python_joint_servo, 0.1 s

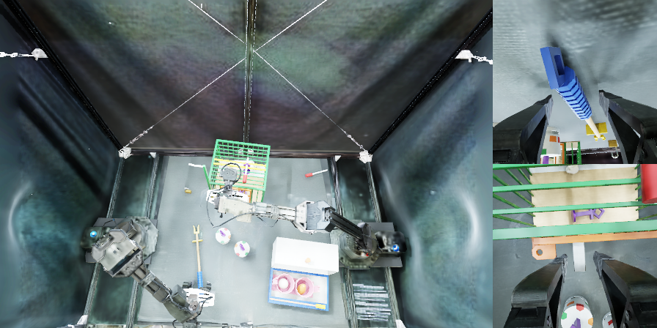R joints -7 42 -48 -28 95 89, 156 61 165, 46 -6 -88, -13 -99 0, 26. L joints -42 20 19 21 67 40, -162 171 21, 42 -4 -91, 7 100 -1, 50. Camera -216 10 1234, 44 -1 -90, 1 -100 2
right.servo_j([-0.118, 0.730, -0.834, -0.487, 1.662, 1.559])
right.gripper.move(0.026)
left.servo_j([-0.738, 0.358, 0.334, 0.364, 1.161, 0.691])
left.gripper.move(0.050)

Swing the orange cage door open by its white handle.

right.gripper.move(0.021)
